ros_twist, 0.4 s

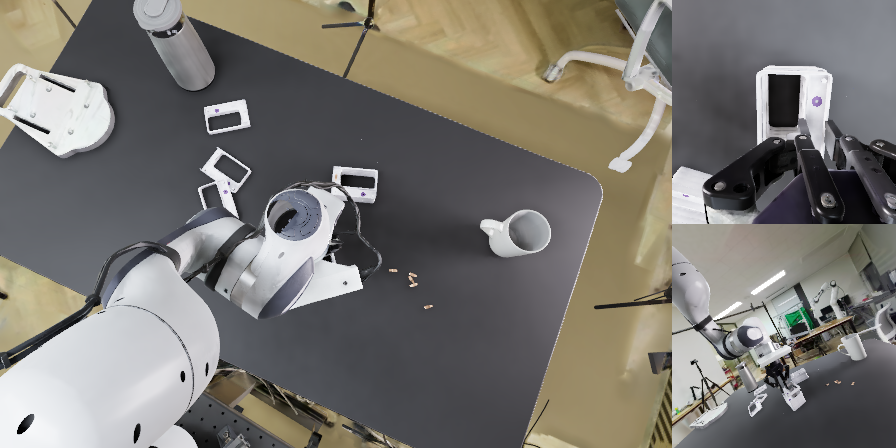R 474 -60 77, -3 0 -100, -68 73 2, 21. Camera 400 -163 964, 18 9 -98, 47 -88 0

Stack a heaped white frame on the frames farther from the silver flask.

twist: {linear: {x: -0.001, y: 0.000, z: 0.000}, angular: {x: -0.01, y: -0.01, z: 0.01}}
gripper: {position: 0.001}
